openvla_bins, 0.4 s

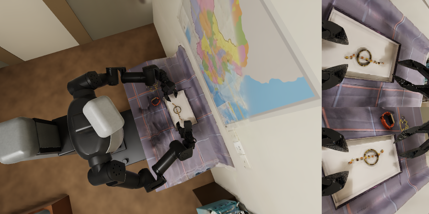R 166 117 1240, -7 -45 89, 99 -10 3, 46. L 97 -65 1278, 38 67 63, -81 58 -13, 47. Camera 1309, 0 -22 -98

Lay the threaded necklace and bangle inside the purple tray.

130 131 121 128 128 128 155 126 123 123 128 128 128 153
